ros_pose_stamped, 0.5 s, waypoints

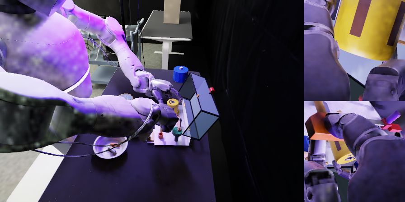R 485 -23 98, -5 33 -94, -95 -30 -5, 8, tips -44 -84 191, -42 -101 195, -27 -77 97, -7 -80 92, 12 -87 82. L 523 159 46, 48 -56 -67, 87 37 32, 69, tips -55 54 191, -55 138 198, -27 81 97, -7 82 90, 12 88 79. Camera 516 -567 653, -10 77 -63, 99 13 0
right_pose: {position: {x: 0.4854, y: -0.0232, z: 0.0984}, orientation: {x: -0.799, y: 0.578, z: 0.118, w: 0.120}}
right_gripper: {position: 0.0075}
right_thumb: {thumb_x: -0.0437, thumb_y: -0.0835, thumb_z: 0.1906}
right_index: {index_x: -0.0416, index_y: -0.1013, index_z: 0.1948}
right_middle: {middle_x: -0.0275, middle_y: -0.0774, middle_z: 0.0974}
right_ring: {ring_x: -0.0073, ring_y: -0.0799, ring_z: 0.0923}
right_little: {little_x: 0.0119, little_y: -0.0868, little_z: 0.0819}
left_pose: {position: {x: 0.5231, y: 0.1593, z: 0.0463}, orientation: {x: 0.555, y: 0.726, z: -0.085, w: 0.396}}
left_gripper: {position: 0.0687}
left_thumb: {thumb_x: -0.0553, thumb_y: 0.0539, thumb_z: 0.1910}
left_index: {index_x: -0.0551, index_y: 0.1381, index_z: 0.1979}
left_middle: {middle_x: -0.0266, middle_y: 0.0809, middle_z: 0.0965}
left_ring: {ring_x: -0.0071, ring_y: 0.0821, ring_z: 0.0896}
left_little: {little_x: 0.0121, little_y: 0.0883, little_z: 0.0791}

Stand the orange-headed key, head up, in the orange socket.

right_pose: {position: {x: 0.4854, y: -0.0232, z: 0.0764}, orientation: {x: -0.797, y: 0.580, z: 0.122, w: 0.121}}
right_gripper: {position: 0.0000}
right_thumb: {thumb_x: -0.0437, thumb_y: -0.0834, thumb_z: 0.1906}
right_index: {index_x: -0.0415, index_y: -0.1012, index_z: 0.1948}
left_pose: {position: {x: 0.4981, y: 0.1964, z: 0.0863}, orientation: {x: 0.553, y: 0.728, z: -0.086, w: 0.396}}
left_gripper: {position: 0.0717}
